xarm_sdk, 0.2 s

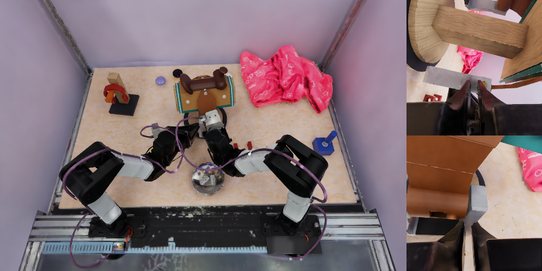R 356 -60 84, 95 9 -29, 17 -95 27, 8. L 345 29 118, 89 -36 -26, 29 3 96, 6. Camera -161 -26 951, 49 2 -87, 0 -100 -3
right.set_servo_cartesian([356.2, -60.0, 83.7, 136.7, -66.7, 50.9])
right.set_gripper_position(76)
left.set_servo_cartesian([344.8, 28.8, 118.4, 105.3, 7.5, 69.8])
left.set_gripper_position(60)

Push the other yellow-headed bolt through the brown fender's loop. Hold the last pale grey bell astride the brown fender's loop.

right.set_servo_cartesian([356.3, -61.8, 84.6, 134.9, -66.6, 51.5])
right.set_gripper_position(0)
left.set_servo_cartesian([333.8, 50.4, 130.5, 104.0, 6.5, 75.6])
left.set_gripper_position(56)
